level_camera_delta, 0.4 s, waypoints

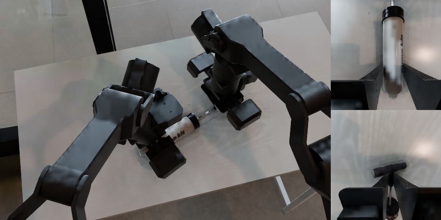R 120 739 390, 1 100 -3, 54 -3 -84, 6. L -15 736 305, 29 94 17, 54 -1 -84, 30. Camera 759, 0 89 46, 100 0 0

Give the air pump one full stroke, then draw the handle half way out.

R501499502500500500494 L500500500499501500491
